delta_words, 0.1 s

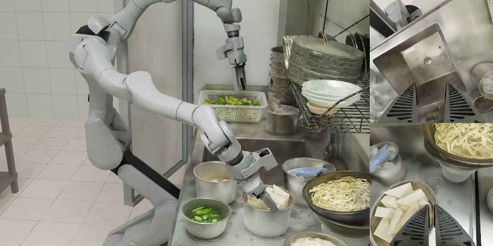R 283 735 1226, 56 81 20, 16 12 -98, 12. L 265 559 2018, 15 96 -22, 53 10 84, 69. Camera 851, 0 34 94, 100 0 0

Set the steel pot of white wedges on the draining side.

R up 6 near 2 tipaway 0 open 1 L right 0 open 3
